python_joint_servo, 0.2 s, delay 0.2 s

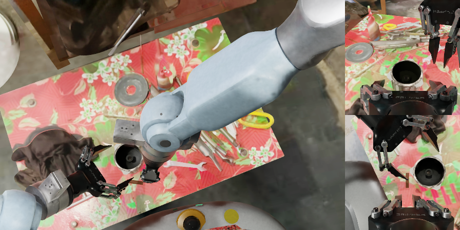R joints 28 82 -102 99 110 -35 14, 254 76 65, -17 20 -96, 93 -30 -23, 22. L joints 81 -58 -25 -99 5 6 51, 305 131 35, 32 -69 -65, -91 -41 0, 95. Camera 124 42 1073, 25 -5 -97, -20 -98 0
right.servo_j([0.483, 1.438, -1.776, 1.730, 1.926, -0.607, 0.251])
right.gripper.move(0.022)
left.servo_j([1.414, -1.018, -0.436, -1.729, 0.082, 0.098, 0.894])
left.gripper.move(0.095)

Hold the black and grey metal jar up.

right.gripper.move(0.021)
left.servo_j([1.385, -1.045, -0.404, -1.699, 0.103, 0.098, 0.877])
left.gripper.move(0.094)
